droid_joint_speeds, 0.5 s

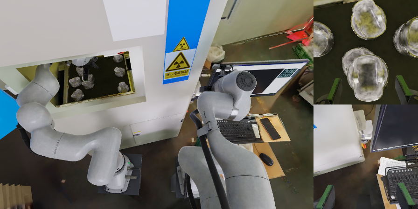R joints -2 -63 -7 -162 -3 127 -6, 349 -279 626, 46 1 -89, 3 -100 0, 86. L joints -94 -72 89 -106 89 85 -116, 569 519 421, -3 32 -95, 99 13 1, 78. Camera -154 7 1365, 48 0 -88, 5 -100 2

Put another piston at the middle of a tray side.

[0.00, 0.00, 0.00, 0.00, 0.00, 0.00, 0.00, 0.00, -0.03, -0.01, 0.06, 0.01, 0.03, 0.01, 0.02, 0.10]
